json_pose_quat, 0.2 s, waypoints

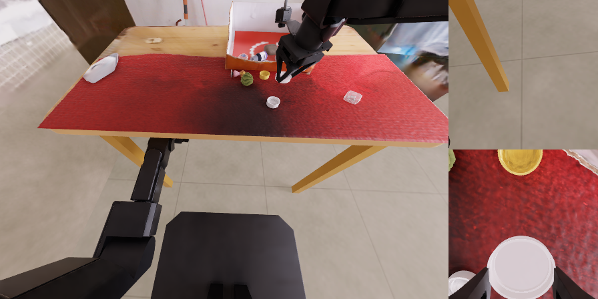R 595 -132 53, 19 10 -98, 50 -87 1, 40. L 618 257 -210, 87 6 -50, -2 -99 -15, 99. Base. Camera 219 23 286, 50 2 -86, 4 -100 0
{"right": {"position": [0.595, -0.132, 0.053], "rotation": [0.022, -0.961, -0.256, -0.105], "gripper": 0.040}, "left": {"position": [0.618, 0.257, -0.210], "rotation": [0.060, -0.864, 0.044, -0.498], "gripper": 0.099}, "base": [0.000, 0.000, 0.000]}

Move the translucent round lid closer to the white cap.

{"right": {"position": [0.588, -0.138, 0.051], "rotation": [0.026, -0.959, -0.260, -0.110], "gripper": 0.029}}
